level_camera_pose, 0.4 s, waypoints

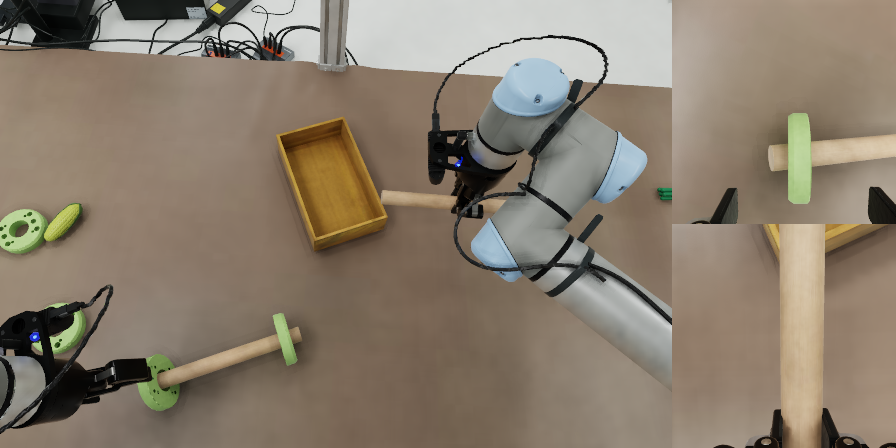R 255 709 349, 0 100 0, 7 0 100, 27. L -291 707 33, 26 96 9, 91 -27 31, 87. Camera 834, 4 92 39, 100 -4 0
R564677337500600500507500600027 L427677258526596509591473531087

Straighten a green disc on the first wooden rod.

R564677337500600500507500600008 L430688259527596509591472531046
